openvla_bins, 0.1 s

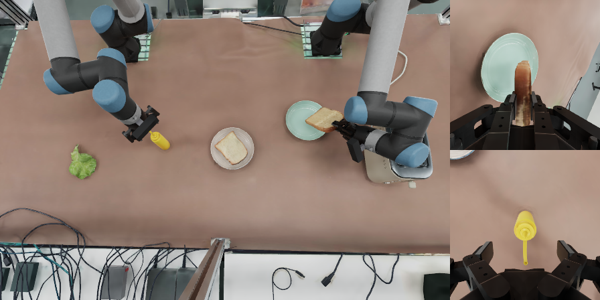R -299 -78 882, 5 25 97, -64 75 -16, 85. L 445 -93 896, -34 -38 86, -52 -68 -51, 17. Camera 1046, -4 -25 -97

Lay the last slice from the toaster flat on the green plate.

128 128 128 128 128 128 255 122 124 135 131 123 133 51
